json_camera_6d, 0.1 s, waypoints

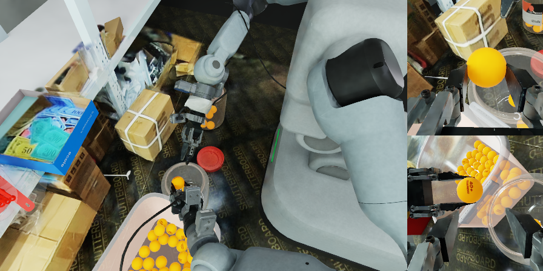R -61 77 800, -26 96 8, -37 -18 91, 53. L -81 154 786, -35 -47 81, 93 -5 37, 37. Camera 1023, 0 -57 -82
{"right": {"position": [-0.061, 0.077, 0.800], "rotation": [-0.890, -0.209, -0.406, -0.375, -0.175, 0.910], "gripper": 0.053}, "left": {"position": [-0.081, 0.154, 0.786], "rotation": [0.135, -0.883, -0.449, 0.929, -0.045, 0.368], "gripper": 0.037}}

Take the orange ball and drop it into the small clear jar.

{"right": {"position": [-0.060, 0.078, 0.800], "rotation": [-0.890, -0.208, -0.407, -0.376, -0.175, 0.910], "gripper": 0.053}, "left": {"position": [-0.073, 0.133, 0.797], "rotation": [0.159, -0.859, -0.487, 0.925, -0.043, 0.377], "gripper": 0.034}}
